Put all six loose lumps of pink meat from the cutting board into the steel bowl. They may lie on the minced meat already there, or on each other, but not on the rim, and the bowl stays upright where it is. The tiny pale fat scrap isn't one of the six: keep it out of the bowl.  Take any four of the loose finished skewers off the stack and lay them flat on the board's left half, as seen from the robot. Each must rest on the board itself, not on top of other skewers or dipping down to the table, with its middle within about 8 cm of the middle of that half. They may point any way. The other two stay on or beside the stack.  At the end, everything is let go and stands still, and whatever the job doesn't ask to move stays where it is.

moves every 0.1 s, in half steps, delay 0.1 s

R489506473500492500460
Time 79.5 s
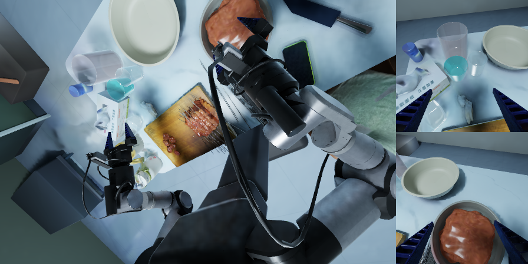C624 R465638246432557546556500583104e562612177 L361636162455556570585502553103e423635074

R477510444499484497460
R473514436499484497460
R473512436499484497470
R472514434499482497482
R474512437499482497494
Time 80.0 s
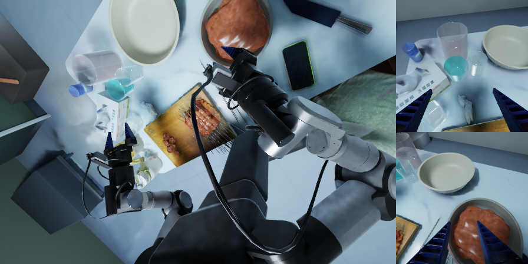C624 R460641233427558537545499589044e563612176 L361636162455556570585502553103e423635074

R475514436499482497500
R475514433499482497500
R474514437499484497500
R474512437501484498500
R472512434501482498500
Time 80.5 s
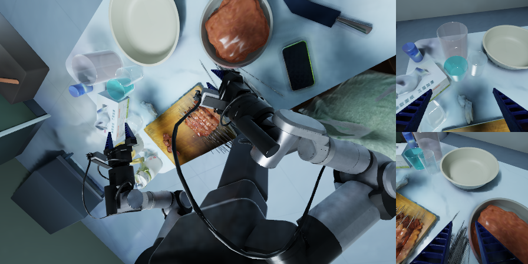C624 R453644217424560526531498595040e562614174 L361636162455556570585502553103e423635074

R474512435499482497500
R473512436499482497500
R471510435499482497500
R474510437499482497500
R473510436501482498500
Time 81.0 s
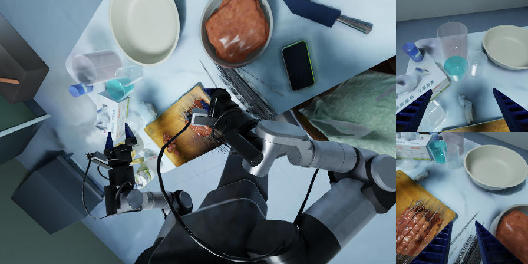C624 R447648200423562513515498599040e559616174 L361636162455556570585502553103e423635074

R472512434501482498500
R473510436499482497500
R474510437499482497500
R471510435501482498500
R473512436501484498500
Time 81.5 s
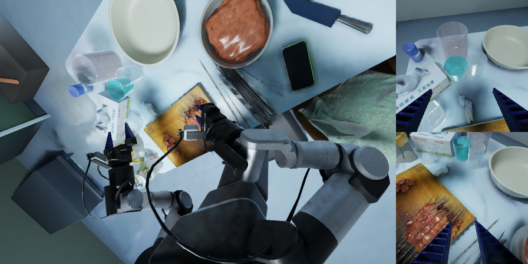C624 R440651184423564502500497600040e553620175 L361636162455556570585502553103e423635074

R474510435499482497500
R473512432499482497500
R473512439501484498500
R474512437499482497500
R474512435499482497500
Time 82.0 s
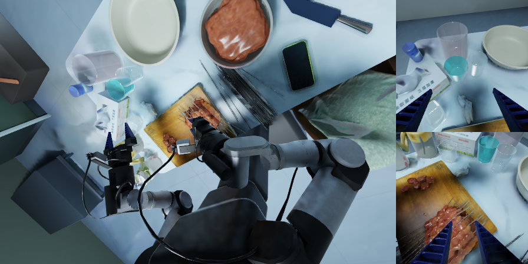C624 R433654168425565490485497599040e545625174 L361636162455556570585502553103e423635074

R475512440499482497500
R476514439499482497500
R473516436499482497500
R475516436499482497500
R477518441502484497500
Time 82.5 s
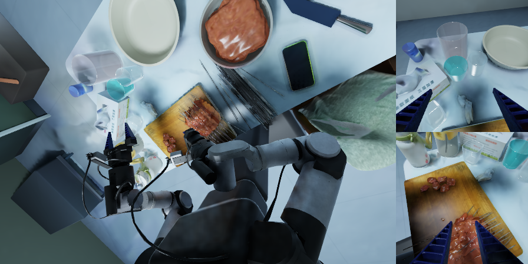C624 R426657152429567478469498595040e534628173 L361636162455556570585502553103e423635074

R476522439502482497500
R476520439499482497500
R477524441499484497500
R475526440499484497500
R477526444499486497500
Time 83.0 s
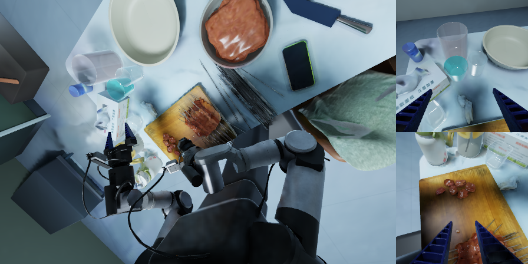C624 R420663136435569468455499589040e524631171 L361636162455556570585502553103e423635074

R477530444501486498500
R477532444501486498500
R479530448501488498500e462496503
R487520470501494498500e473492516
R491518477501494498500
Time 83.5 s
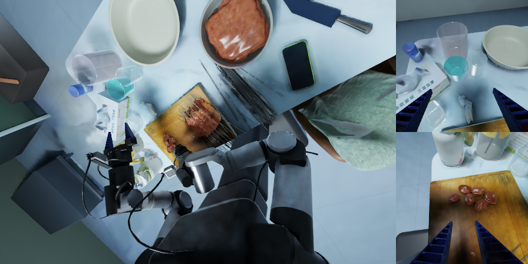C624 R415669123440570461445500584040e515632168 L361636162455556570585502553103e423635074

R489518476500494500500
R490516475500494500500
R492514480501494498500e478492512
R491510484e478490519
R495510489
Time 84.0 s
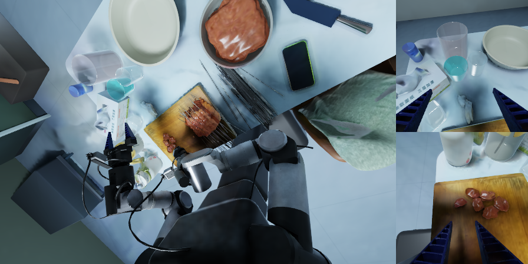C624 R412673117442570458442500581040e510631169 L361636162455556570585502553103e423635074

R497510491500498500500
R495508489498496499500
R495508489e483492515
R495506489e483490518
R499506494
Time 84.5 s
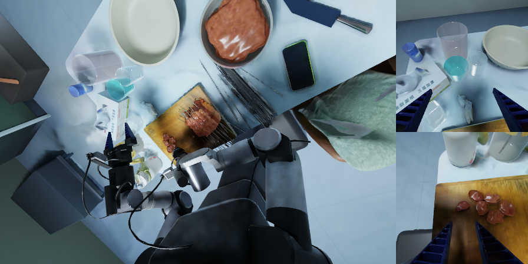C624 R411675114443570457440501580040e507629171 L361636162455556570585502553103e423635074

hold
hold
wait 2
R484520492500506500500
R472542481500512500500
R472550474500514500500
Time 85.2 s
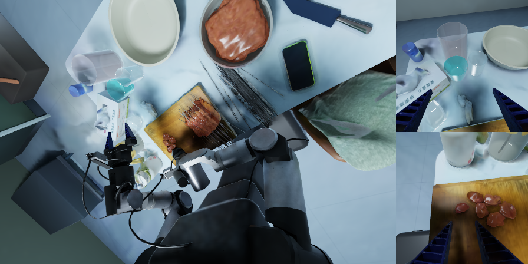C624 R408678113442570459442500582040e505629170 L361636162455556570585502553103e423635074

R471550476500514500500e479504467
R477538480498508499500e473496487
R483528486
R490514493501500498460
R498504496501500498460
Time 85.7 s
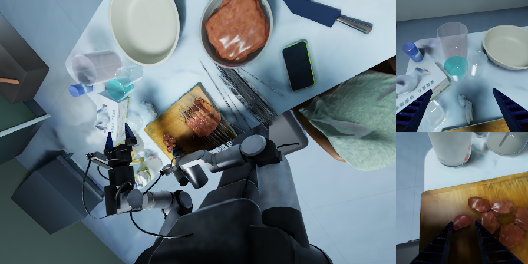C624 R402688108439570463449500586035e501630164 L361636162455556570585502553103e423635074

R500502500500500500472
R500502500500500500472
R500502500500500500472
R506454509
R512408522
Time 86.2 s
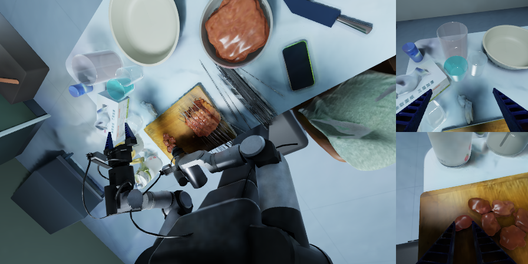C624 R403687109439571464449500586029e500630164 L361636162455556570585502553103e423635074

R500424514e490484537
R496472502e490490522
hold
hold
hold
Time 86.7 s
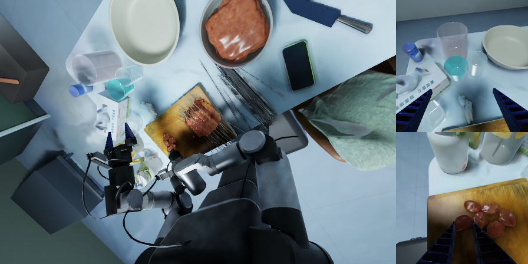C624 R403677111439571464449500586029e499628169 L361636162455556570585502553103e423635074

hold
R503492528499502497490
R505488558501504496490
R501486570503506499490
R503484564501506498490
R505484568502506497490e506474552
R502484566504506498490e505472551
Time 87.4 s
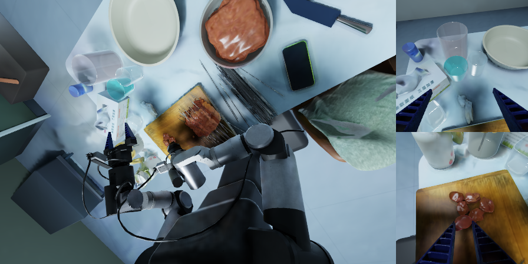C624 R405674125440572466453502588029e502625177 L361636162455556570585502553103e423635074

R503484564501506498490
R506484567499506497490
R504486567502506497490
R505486565504506498490
R507486569502506497490
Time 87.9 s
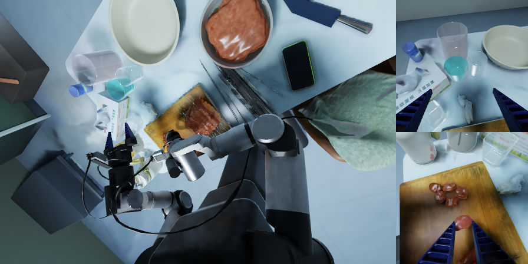C624 R406670141440574470458502591029e505619188 L361636162455556570585502553103e423635074

R506488567502506497490
R508488568502506497490
R514490569502506497490
R511490567502506497490
R513490564502506497490
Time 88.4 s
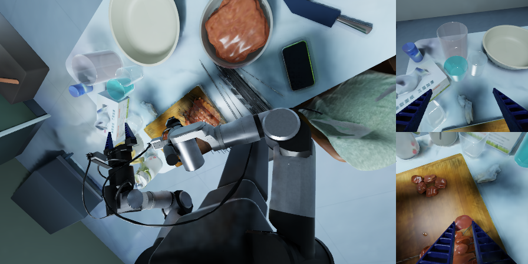C624 R409668157441577474462502593029e509615194 L361636162455556570585502553103e423635074

R516490570502508497490
R516492566502506497490
R519494565502506497490
R522494568502508497490
R522496565502508497490
